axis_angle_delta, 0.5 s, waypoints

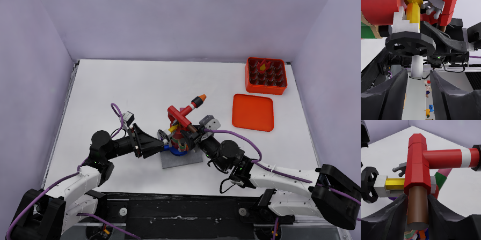R 241 -11 218, 74 67 1, 67 -74 -1, 23. L 187 80 210, 36 -93 -2, -2 -3 100, 30. Camera -166 15 965, 51 0 -86, 0 -100 0

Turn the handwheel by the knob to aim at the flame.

right position: 0.0 0.0 0.0; rotation: 0.66 0.75 0.01 0.1; gripper: 0.0
left position: 0.9 -0.2 0.6; rotation: 0.65 -0.76 0.07 26.7
